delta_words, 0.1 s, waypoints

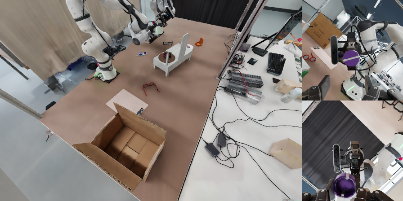R 39 512 1268, 49 0 87, -62 70 35, 40. L 71 530 1353, -49 0 -87, -61 -71 35, 62. Camera 864, -1 81 58, 100 2 0

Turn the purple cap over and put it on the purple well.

R left 1 down 2 near 1 tipaway 0 close 40 L right 0 tipaway 0 close 1
